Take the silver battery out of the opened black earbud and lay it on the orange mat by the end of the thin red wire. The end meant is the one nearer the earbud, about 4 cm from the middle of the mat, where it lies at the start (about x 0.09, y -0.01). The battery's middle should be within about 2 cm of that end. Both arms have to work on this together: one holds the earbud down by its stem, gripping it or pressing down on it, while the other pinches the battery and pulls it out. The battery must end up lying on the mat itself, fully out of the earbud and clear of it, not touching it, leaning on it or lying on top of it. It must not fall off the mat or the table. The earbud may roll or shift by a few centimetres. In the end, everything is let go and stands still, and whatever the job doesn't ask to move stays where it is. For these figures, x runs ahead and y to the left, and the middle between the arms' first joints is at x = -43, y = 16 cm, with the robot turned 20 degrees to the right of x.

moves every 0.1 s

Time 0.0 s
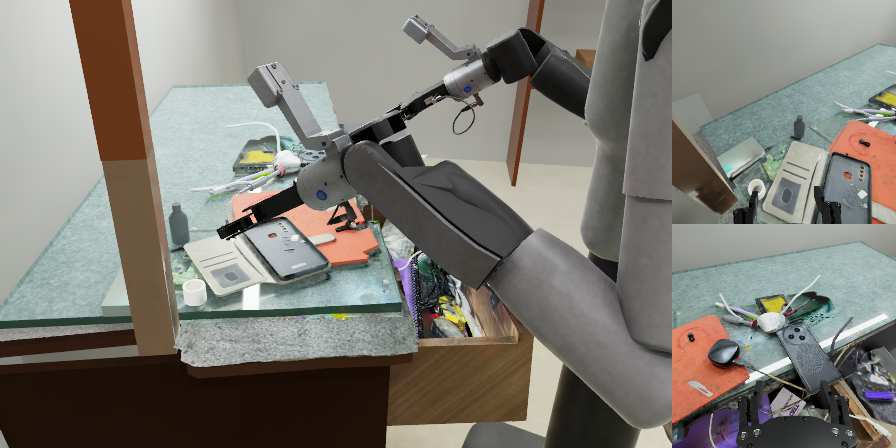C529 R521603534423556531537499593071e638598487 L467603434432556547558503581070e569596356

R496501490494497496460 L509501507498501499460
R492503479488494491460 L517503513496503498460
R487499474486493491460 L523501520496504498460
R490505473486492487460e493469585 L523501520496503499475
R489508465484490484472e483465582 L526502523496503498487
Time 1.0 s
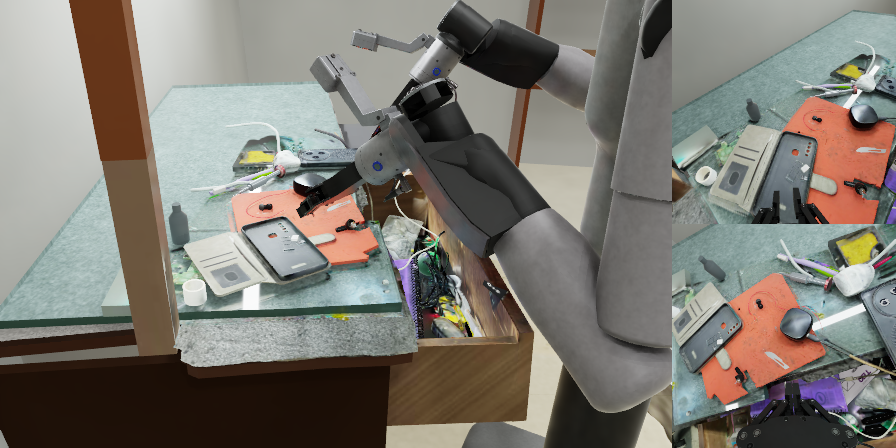C529 R511608506443581486521531593000e623584520 L489607451440567544565510575016e565597361

R486505474490494491500 L524505521496502499500e487500507
R488503479492496494500 L521505519497503498500
R488505477492496494500e479485512 L519506519497503499500
R488508471489495492500e475482513 L523508521496503499500
R491506482493496494500 L521507520497503498500
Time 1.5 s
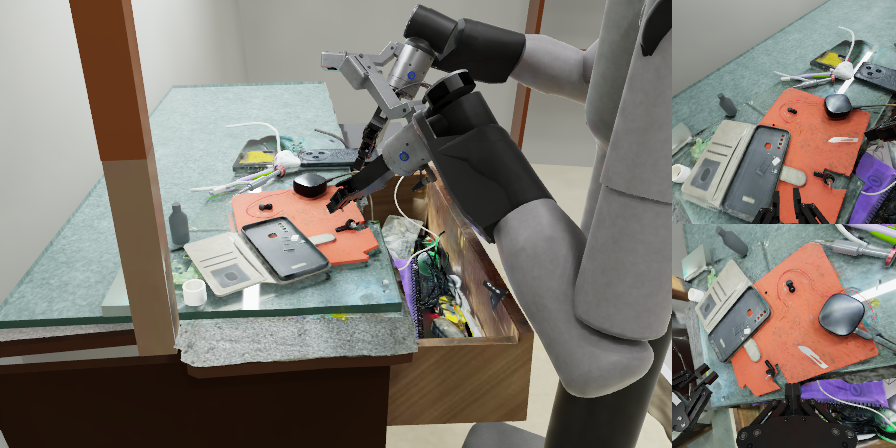C529 R506611493456584467518544588000e611578526 L500610460443571542569513572016e562597366

R489507481492496493500 L518508519497503498500
R489510473488494492500e473486503 L519510520497502499500
R491508481492496494500e480484507 L516508516498502499500
R493507489494496494500 L512508513497502498500
R494508488492496494500 L509509512497502499500e495500510
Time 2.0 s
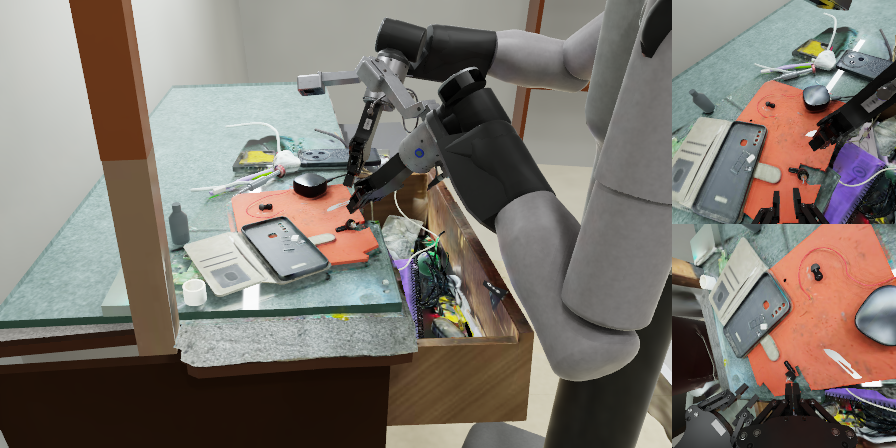C529 R502615483469581451517556581000e601573527 L507615468447575540571514568016e562598372

R494509486492496494500 L509509513497502499500
R496506490494497496500e487486505 L506507508
R496505493495498497500e489484508 L503506506499502499500
R498508501498498496500 L501507505
R498508499497498496500 L500508504498501500500
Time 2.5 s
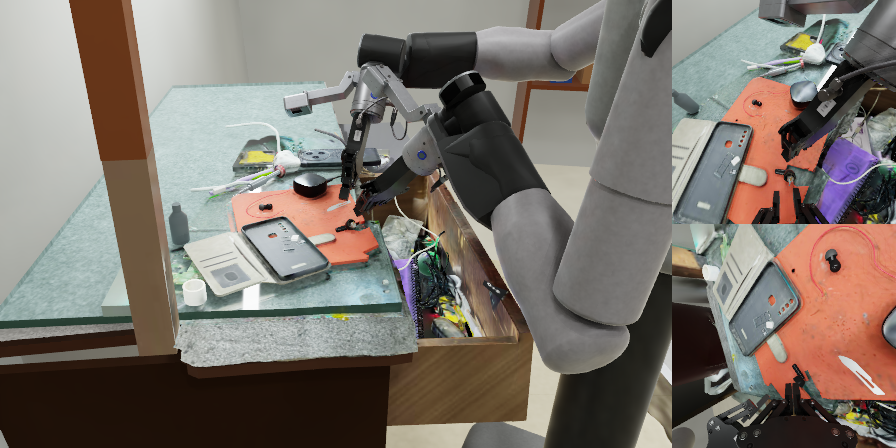C529 R501619479478578441518563576000e595568527 L510618471449577539574515566016e560598375

R498505495496498497500 L500507503
R498506497497498497500 L500506504498501500500
R498506498497498497500 L500506504e489498502
R499506499498498498500 L500505504499501499500e488498501
R499503501 L498503501
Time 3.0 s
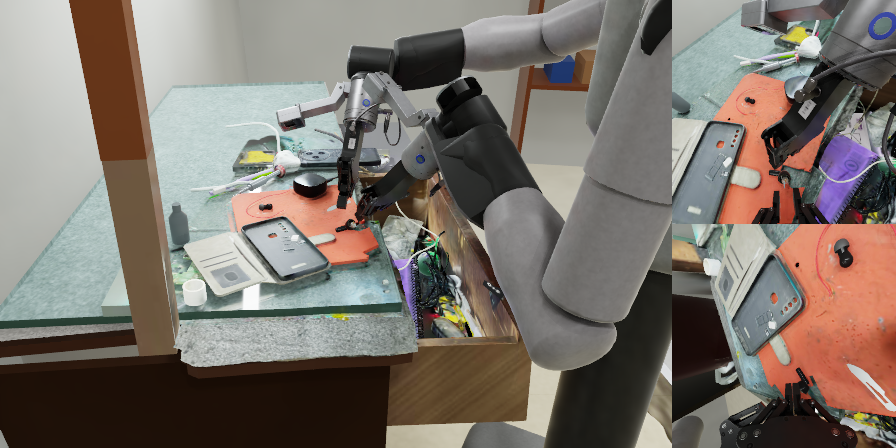C529 R500621476483574435518567572000e590562528 L510621473451578538575516565016e558598376

L498501500
hold
hold
hold
R498505494 L498503501
R497509489 L498505502
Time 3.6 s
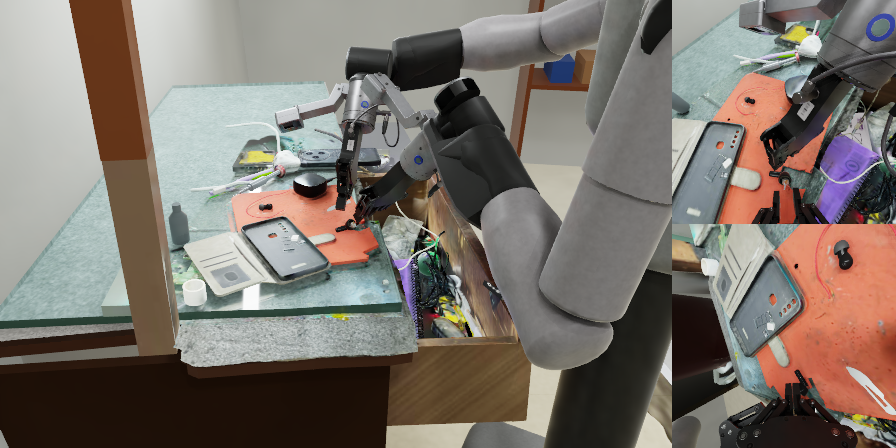C529 R500623476483575436518566573000e589561528 L510622473451578538575516565016e557597376

R498507490 L498503501
R498508493e495492501 L498502501
R498509495e494490502 L498503501
R499510499 L498503501
R498507499 L498502501500499500500e491497500
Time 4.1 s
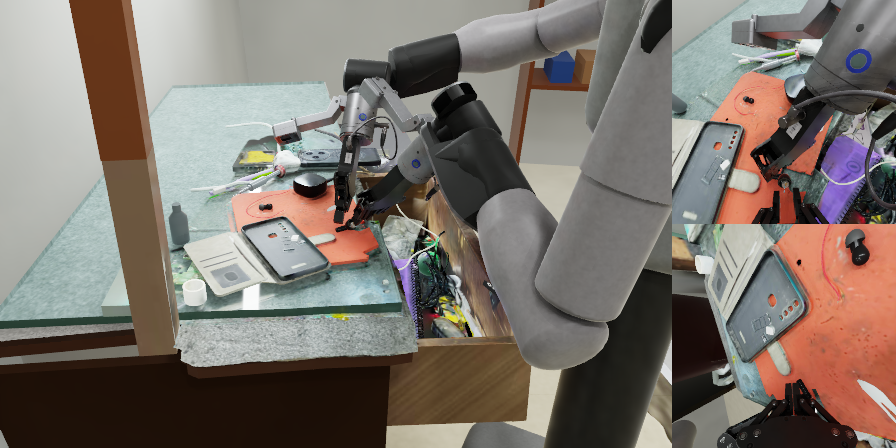C529 R499626472483575436518566573000e587560527 L509624474451578538575515565016e555597375

R499506498 L497503502e489497500
R500507499e496492502 L496505502
R500507500e496490503 L497506503
R500506504 L496506502
R499504504 L497503501
